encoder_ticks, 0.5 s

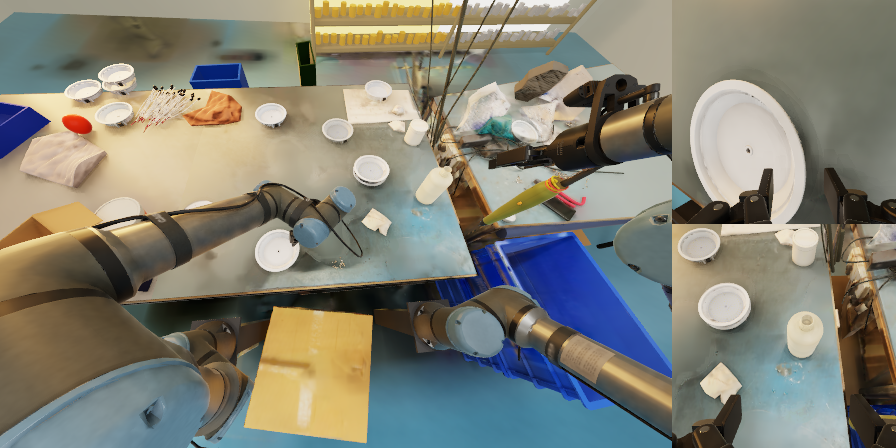R joints -73 -54 -111 -79 82 16, 370 -452 420, 48 -2 -88, -2 -100 1, 87. L joints -126 -109 -110 -75 110 -51, 325 94 51, -8 49 -87, 15 -85 -50, 44. Camera 89 7 757, 40 -8 -91, -8 -100 5
1215,1435,788,1147,2985,2225,87,613,808,798,1191,3295,1470,44

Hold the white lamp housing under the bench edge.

1215,1435,788,1147,2985,2225,87,622,798,768,1231,3301,1477,26
